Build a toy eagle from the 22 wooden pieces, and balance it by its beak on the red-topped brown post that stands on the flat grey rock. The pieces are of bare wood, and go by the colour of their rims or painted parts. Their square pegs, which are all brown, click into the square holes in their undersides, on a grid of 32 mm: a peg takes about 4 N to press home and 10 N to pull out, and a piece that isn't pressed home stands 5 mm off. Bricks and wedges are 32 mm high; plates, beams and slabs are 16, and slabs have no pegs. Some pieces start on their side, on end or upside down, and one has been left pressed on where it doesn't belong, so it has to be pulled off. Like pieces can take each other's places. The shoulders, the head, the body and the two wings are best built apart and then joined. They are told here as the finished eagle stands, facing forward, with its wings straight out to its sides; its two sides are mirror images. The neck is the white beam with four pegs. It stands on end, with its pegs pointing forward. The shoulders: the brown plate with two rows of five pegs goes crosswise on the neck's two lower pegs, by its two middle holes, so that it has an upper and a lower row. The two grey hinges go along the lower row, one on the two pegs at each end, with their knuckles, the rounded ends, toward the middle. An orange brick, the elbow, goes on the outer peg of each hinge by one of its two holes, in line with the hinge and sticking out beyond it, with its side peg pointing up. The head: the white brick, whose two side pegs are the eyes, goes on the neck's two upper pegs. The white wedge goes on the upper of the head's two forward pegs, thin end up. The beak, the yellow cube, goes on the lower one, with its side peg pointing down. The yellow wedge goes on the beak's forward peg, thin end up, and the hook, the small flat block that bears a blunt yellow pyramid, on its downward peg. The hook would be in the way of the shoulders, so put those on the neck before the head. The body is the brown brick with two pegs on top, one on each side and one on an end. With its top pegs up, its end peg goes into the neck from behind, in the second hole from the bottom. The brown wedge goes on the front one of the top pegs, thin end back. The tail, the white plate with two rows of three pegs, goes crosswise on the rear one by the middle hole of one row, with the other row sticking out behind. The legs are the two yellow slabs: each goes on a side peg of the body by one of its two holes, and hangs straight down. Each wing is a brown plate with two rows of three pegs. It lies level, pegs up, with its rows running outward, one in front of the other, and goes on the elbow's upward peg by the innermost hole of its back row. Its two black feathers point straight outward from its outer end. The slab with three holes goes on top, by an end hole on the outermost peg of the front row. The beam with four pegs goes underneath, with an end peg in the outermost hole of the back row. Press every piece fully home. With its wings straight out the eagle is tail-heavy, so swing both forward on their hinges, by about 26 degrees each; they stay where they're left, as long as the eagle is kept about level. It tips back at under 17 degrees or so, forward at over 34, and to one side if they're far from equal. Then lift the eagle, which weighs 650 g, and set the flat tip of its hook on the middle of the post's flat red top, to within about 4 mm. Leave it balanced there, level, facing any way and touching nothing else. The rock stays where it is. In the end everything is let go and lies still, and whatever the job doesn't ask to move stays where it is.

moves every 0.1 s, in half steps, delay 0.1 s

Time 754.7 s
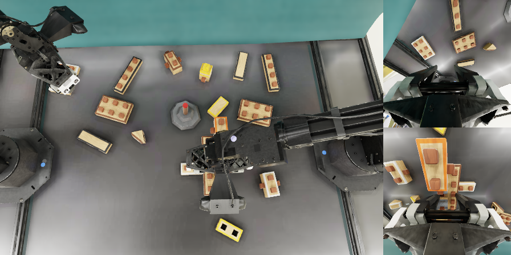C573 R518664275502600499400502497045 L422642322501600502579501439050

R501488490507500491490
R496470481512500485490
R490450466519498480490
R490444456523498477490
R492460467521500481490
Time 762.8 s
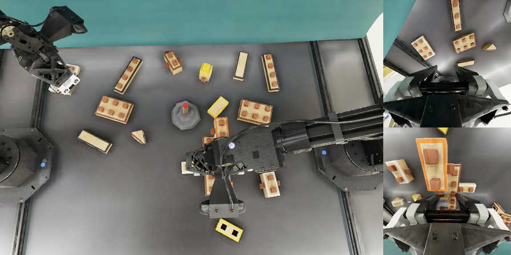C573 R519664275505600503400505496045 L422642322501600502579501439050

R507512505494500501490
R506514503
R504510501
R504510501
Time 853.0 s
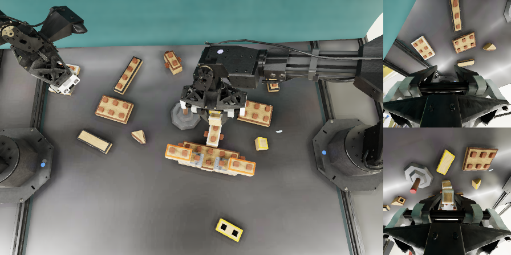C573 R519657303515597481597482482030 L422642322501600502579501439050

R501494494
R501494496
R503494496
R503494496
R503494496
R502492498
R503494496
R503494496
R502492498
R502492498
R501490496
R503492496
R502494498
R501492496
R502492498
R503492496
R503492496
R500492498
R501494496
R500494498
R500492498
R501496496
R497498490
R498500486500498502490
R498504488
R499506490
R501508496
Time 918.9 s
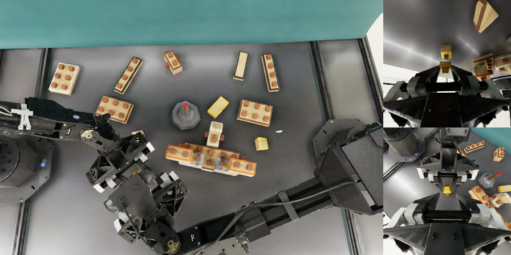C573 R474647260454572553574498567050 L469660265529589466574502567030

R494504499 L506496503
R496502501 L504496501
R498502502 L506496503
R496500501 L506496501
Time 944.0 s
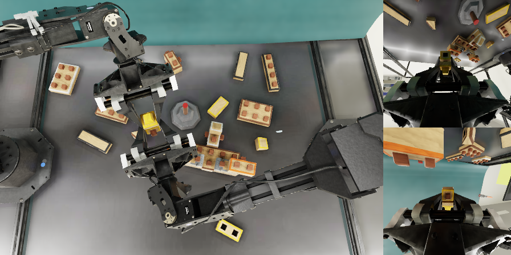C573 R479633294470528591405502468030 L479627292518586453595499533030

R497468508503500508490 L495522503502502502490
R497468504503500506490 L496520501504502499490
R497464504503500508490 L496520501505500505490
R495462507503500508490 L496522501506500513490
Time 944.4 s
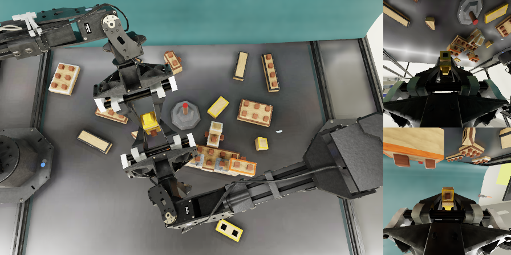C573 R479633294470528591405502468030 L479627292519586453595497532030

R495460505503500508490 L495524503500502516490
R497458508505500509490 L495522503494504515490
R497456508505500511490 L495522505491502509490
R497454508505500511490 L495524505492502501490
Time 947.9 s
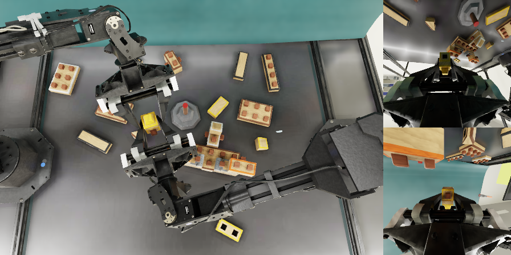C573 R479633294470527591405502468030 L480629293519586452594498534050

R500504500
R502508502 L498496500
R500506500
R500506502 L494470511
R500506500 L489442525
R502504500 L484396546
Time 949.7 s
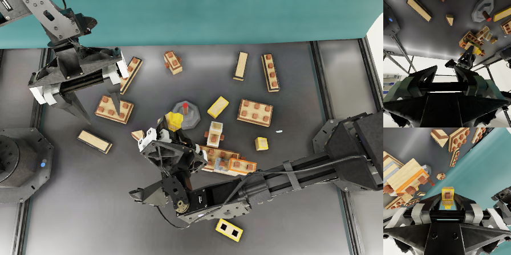C573 R489637295477547585431430519030 L460613290520586452594498535050

R539504497464544560490 L501516492
R537506493464546558490 L501510496
R537506493464546558490 L501506496
R539506493466548556490 L499504496
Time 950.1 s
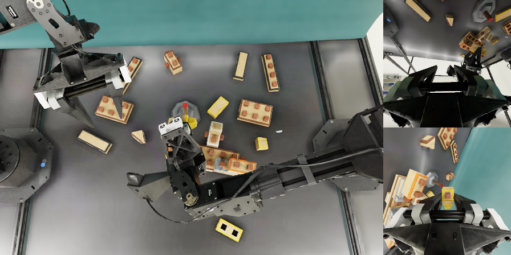C573 R495639294480556580469419549030 L460615289520586453594498535050

R537508493466548554490 L499504496
R538506489467550552490 L498504498
R538508489467552552490
R538506487467556552490
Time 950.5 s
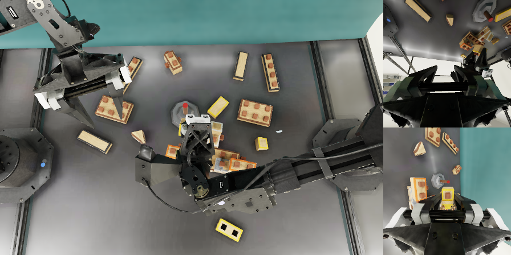C573 R501640293484565574515427567030 L460615289520586453594498535050

R538510487467556550490
R538506487467558548490 L501502496
R538508485469558546490
R537506483470560544490
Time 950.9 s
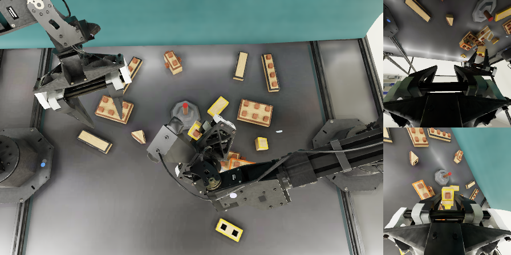C573 R508641291487573567559452565030 L460615289519586453594498534050

R537510481470562542490
R537508481472564541490
R537510481473564539490
R535510481473564539490
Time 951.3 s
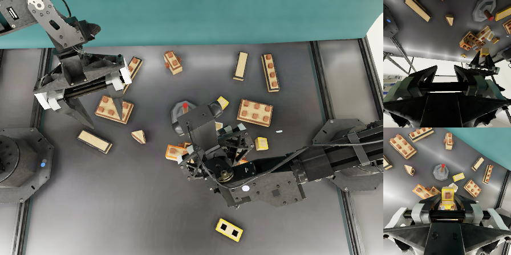C573 R513642288490580559590482540030 L460615289519586453594498534050

R537512481473564537490
R535510479473562533490
R533510480476560529490
R524528489481542518490
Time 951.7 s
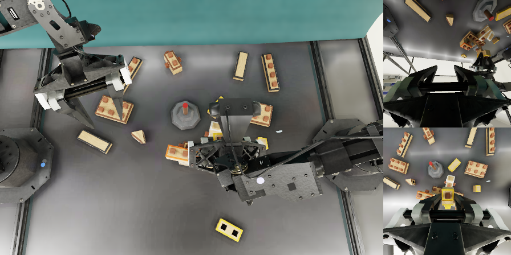C573 R519643284492587548599511496030 L460615289519586452594498534050

R516546498489524509490
R511552506494512503490
R507550509496506499490
R505546511
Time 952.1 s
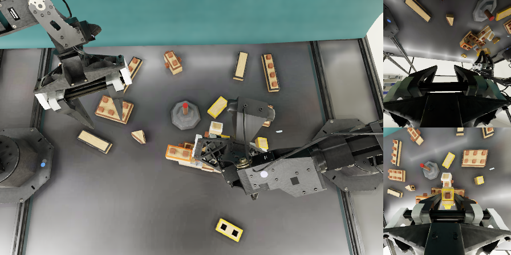C573 R521648285492589545597517485030 L460615289519586452594498534050

R505544509
R505536507
R505530505
R506524503
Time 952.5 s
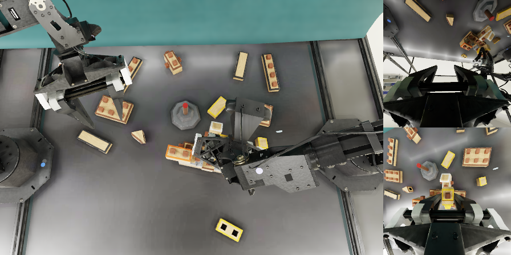C573 R521652286492589545597517485030 L460616289519586452594498534050

R508520499
R508516499
R506516499
R506516499
R506514499
R506514499
R506516499
R506516499
R506516499
R506516499
R506516499
R506516501
R508516499
R508516499
R506516499
R506516499
R506516499
R504514499
R506514499
R506514499
R506514499
R506516497
R506516499
R506514499
R500518500
R498522502499502494490
R492524499499502494490
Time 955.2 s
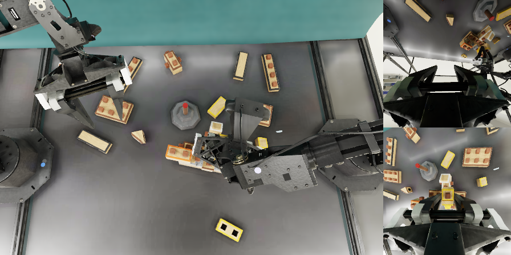C573 R521653287493589545597516484030 L460616289519586452594498534050

R486520498497502494490
R486512500
R494514501
R500516502
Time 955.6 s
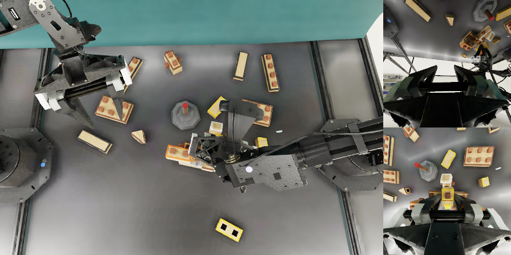C573 R519655287495589545598514484030 L460616289519586452594498534050

R499516504
R499518506
R499520506
R504522503
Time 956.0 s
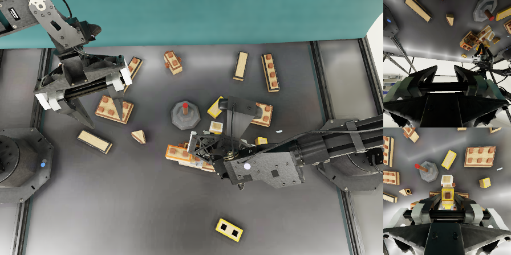C573 R519656289494589544597515483030 L460616289519586452594498534050

R506524501
R506526503
R506522499
R508522499
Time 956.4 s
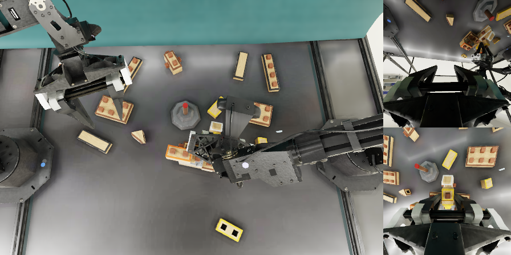C573 R518657289494589544598515484030 L460616289519586452594498534050

R506522501
R508522499
R506520501
R508522499
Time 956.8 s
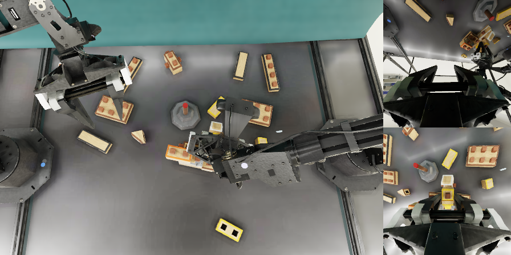C573 R518658289494589544598515484030 L460616289519586452594498534050

R506520499
R506520499
R508522499
R500500500500500500490
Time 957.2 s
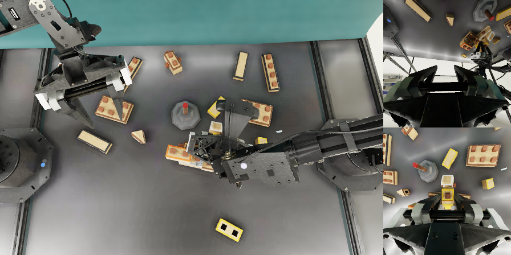C573 R518659289494589544598515484030 L460616289519586452594498534050

hold
hold
hold
hold
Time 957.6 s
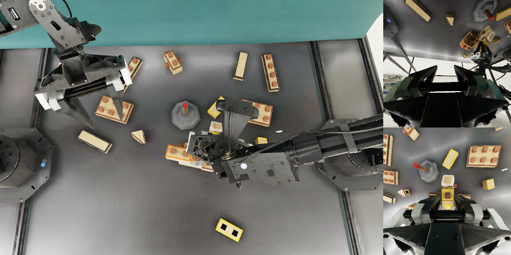C573 R518659289493589545598515484030 L460616289519586452594498534050

R510504501498504498490
R521510507497506495490
R521514511497506494490
R516512514499504496490
R511514512
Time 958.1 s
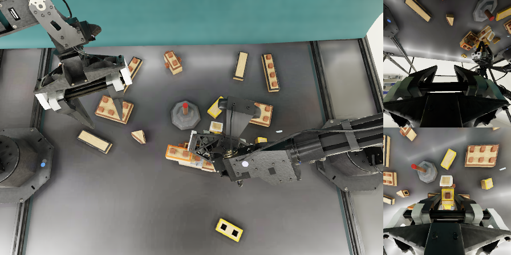C573 R519659290494590544597515483030 L460616289519586452594498534050

R508512513
R505512511
R503514510
R500512512
R501512510
R498512512
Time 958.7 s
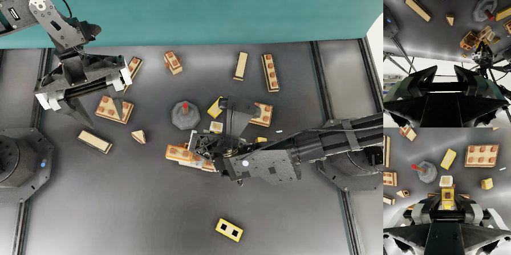C573 R519659290494590544597515483030 L460616289519586452594498534050

R498510512499502496490
R501512510493502491490
R500512512489504490490
R500510512487504488490
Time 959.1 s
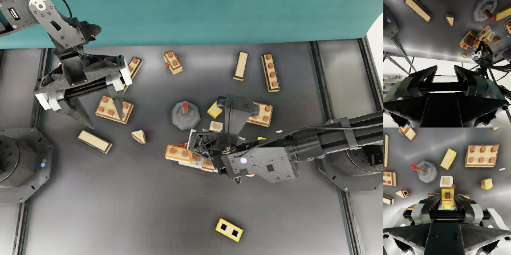C573 R519659290496591541598512482030 L460616289519586452594498534050

R500512512486504486490
R501510510484504488490
R501510510484504488490
R501512508485504488490
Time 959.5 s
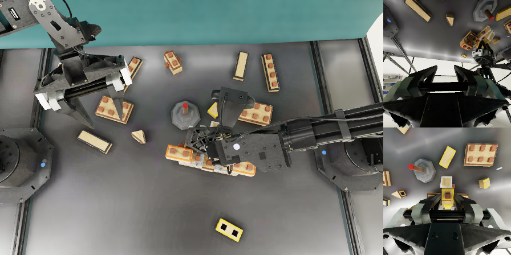C573 R518659290501594533598505481030 L460616289519586452594498534050

R501514510486504486490
R499512506489502488490
R501512504491502491490
R504512503495502493490
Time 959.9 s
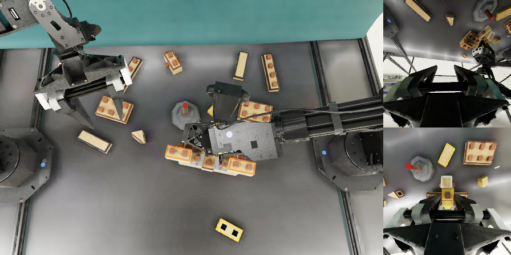C573 R518659291506596526598499481030 L460616289519586452594498534050

R504512501497502495490
R500510502
R502510500
R502512500
R502510500
R500500500500500500490
R500500500
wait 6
R500502500503500506490
R500504498507498511490
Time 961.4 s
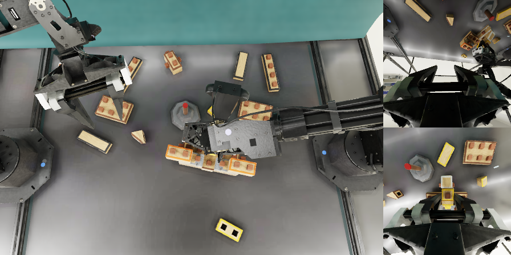C573 R518658291507597525598498481030 L460616289519586452594498534050

R502504498508496513490
R503506496508496513490
R500504498507496509490
R498504498505496505490
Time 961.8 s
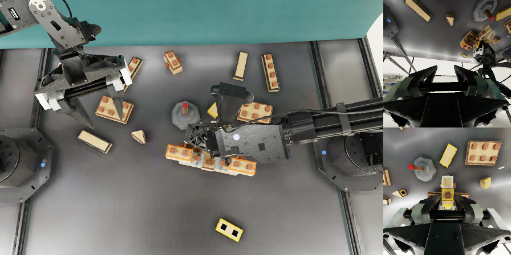C573 R518659291499596529598506482030 L460616289519586452594498534050

R498504500
R498508498
R500510498
R498512498500500498490
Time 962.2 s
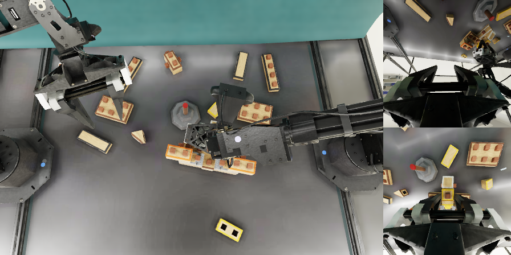C573 R517659291497595530598508483030 L460616289519586452594498534050

R501516496501500494490
R500518498499500492490
R499516496497500490490
R499514496495500489490
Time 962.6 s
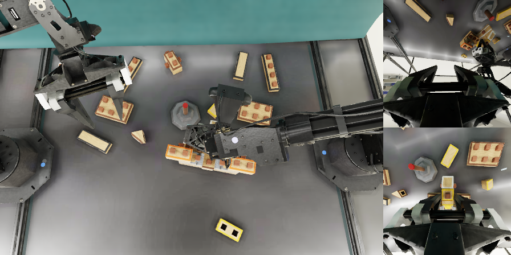C573 R517660291500595530598506483030 L460616289519586452594498534050

R501512494497500490490
R501510494497500490490
R501510494497500492490
R501510494
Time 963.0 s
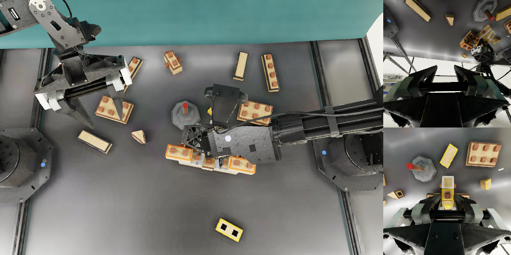C573 R517661291504596529599501483030 L460616289519586452594498534050

R501512494
R503510494
R503510496
R501508496
R500500500500500500490
R500500500
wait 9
R500504500
R500506500
R500510500
R504516501498500498490
R506522499497500495490
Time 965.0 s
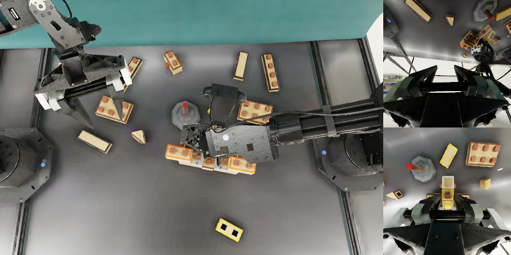C573 R517661291505596529599500483030 L460616289519586452594498534050

R508524499497500495490
R508520499497500492490
R506518499498500488490
R506518499503500492490
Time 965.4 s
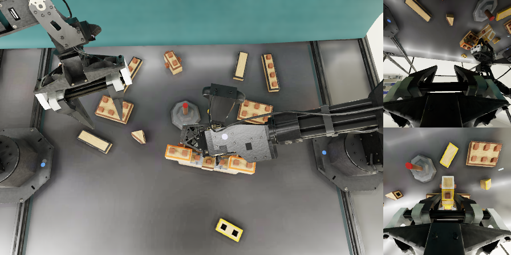C573 R517661291506596528599498483030 L460616289519586452594498534050

R508522497506502499490
R512524498502502502490
R512526500497500506490
R512528500492500499490
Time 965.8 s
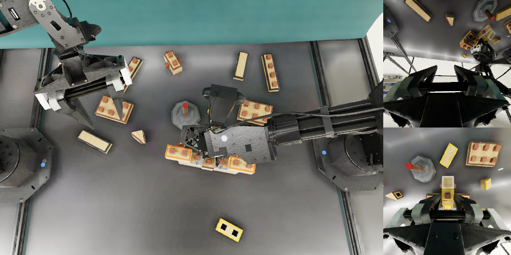C573 R517661291504596529599501483030 L460616289519586452594498534050

R512528500487500492490
R512528502494502487490
R500500500500500500490
R500500500500500500490
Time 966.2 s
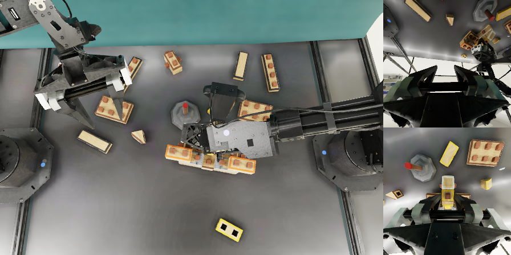C573 R517661291505597525599499483030 L460616289519586452594498534050

R502506498
R502504500
R502506500500500498521
R502506500500500500521
R502506498500500500517
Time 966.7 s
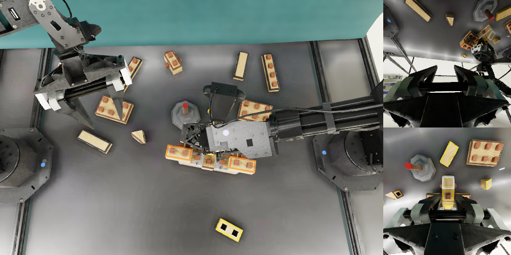C573 R517662292505597525599499483048 L460616289519586452594498534050

R501504496
R503504496
R505504495
R503504496
R501474490
R500446484
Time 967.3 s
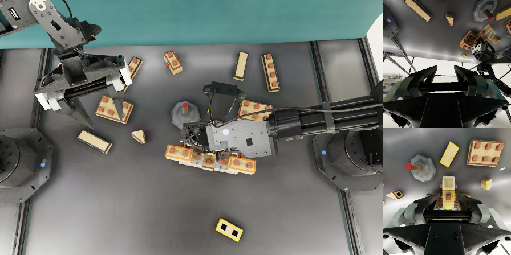C573 R517661292506597525598499483050 L460616289519586452594498534050

R509412481497512504500
R519392478495522509500
R543426480490546515500
R560464486487562518500
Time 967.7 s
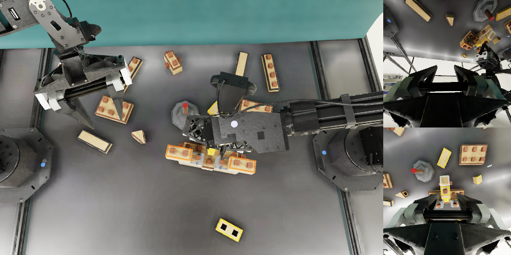C573 R520649291507597523596500472050 L460616289519586452594498534050

R576498488486570516500
R582514493486574514500
R582518493486576512500
R580522489486576512500
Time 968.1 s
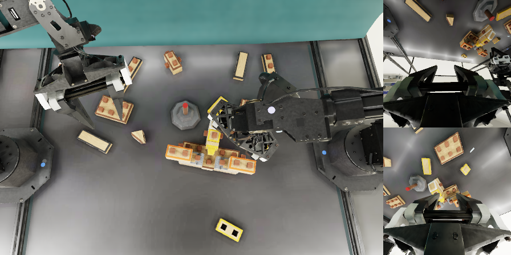C573 R532647289505599513574506433050 L460616289519586452594498534050

R581526487485574510500
R583528487485576508500
R577534486485570504500
R570538487488564502500
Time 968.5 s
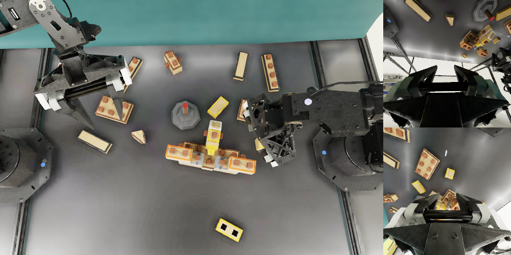C573 R547650288501600503529502404050 L460616289519586452594498534050

R549552495492542501500
R530564502494522499500
R517562506496508497500
R511556506497504495500
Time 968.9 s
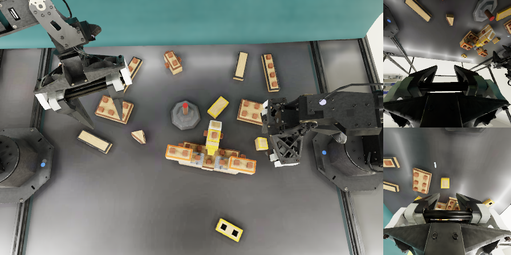C573 R552657289499600500511500401050 L460616289519586452594498534050

R512544504
R510538503
R510532499
R510526499
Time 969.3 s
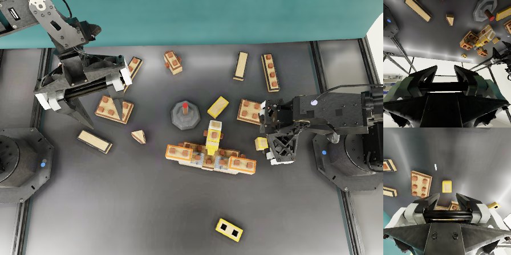C573 R552663291499600499509499400050 L460616289519586452594498534050

R511520495
R511516493
R511514495
R509512493
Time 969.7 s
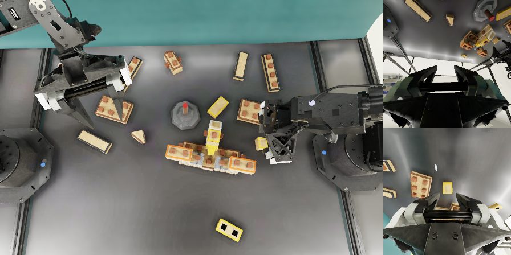C573 R552664291499600499509499400050 L460616289519586452594498534050

R507508495
R507508495
R507508495
R506508497
R506508497
R505508495
R507508495
R505506495
R505506497
R508508497
R505506495
R507508495
R505506497
R506508497
R505506497
R505508497
R505506495
R505506497
R506508497
R507508495
R505506495
R505516497
R506530499
R506532501501500496500
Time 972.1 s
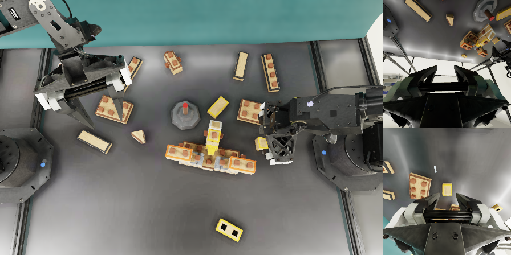C573 R553667291500600499509499400050 L460616289519586452594498534050

R506530501
R506530501
R504532501
R506530501
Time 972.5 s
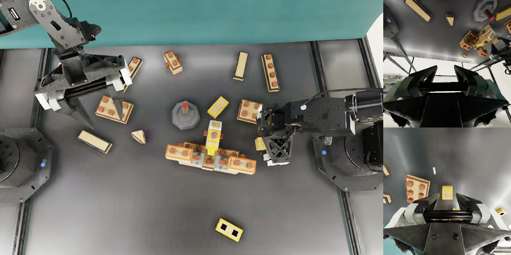C573 R553672291501600499509499400050 L460616289519586452594498534050

R506526501
R506520499
R506514499
R508512499
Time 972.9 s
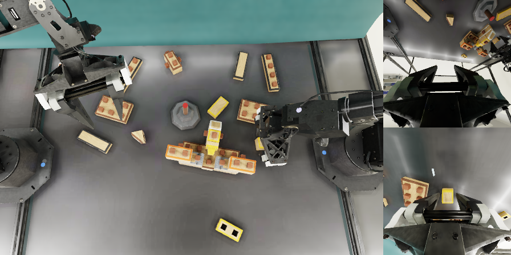C573 R553674291501600499509499400050 L460616289519586452594498534050

R506508499
R506506499500500498460
R504504499500502498460
R504504499500502498464
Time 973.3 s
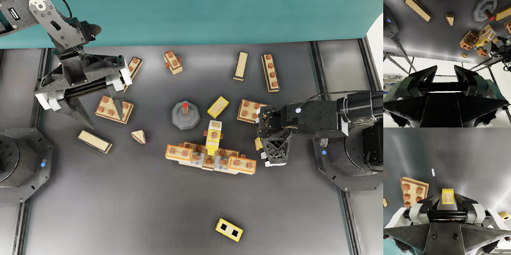C573 R553675291501600499509499400030 L460616289519586452594498534050

R506504499500502498471
R506504499500500498471
R506506497498500498471
R505504497
R504504499
R506504501
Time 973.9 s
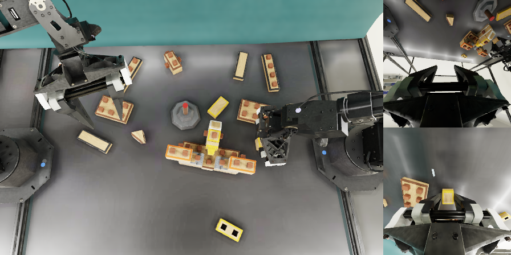C573 R553675291501600499509499400030 L460616289519586452594498534050

R506504499
R504504499
R504504499
R504504499
R504504499
R505504497
R504504499
R498478498502494498490
R492452497502486498490
R458422498506458503490
R428406496509436507490
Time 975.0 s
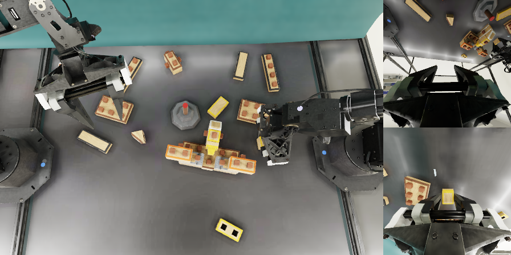C573 R552669292503600500519499402030 L460616289519586452594498534050

R414406492511424508490
R414414492513422506490
R415418490515420506490
R417422489516420504490
